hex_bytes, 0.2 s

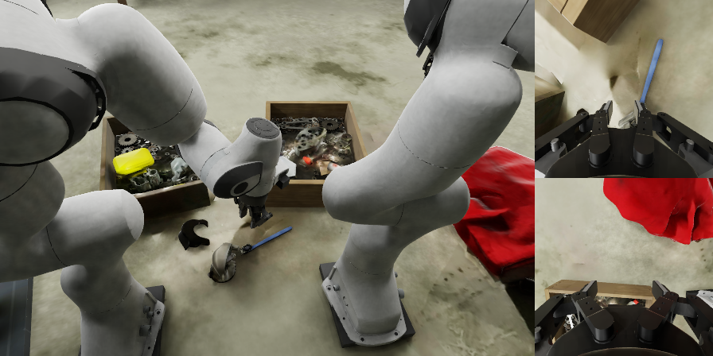R 461 469 800, 0 100 1, 6 1 -100, 85. L -52 696 543, -13 99 9, 69 16 -71, 35. Camera 794, 0 71 71, 100 0 0

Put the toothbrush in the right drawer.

80580080880080080000386D86D805793854941954
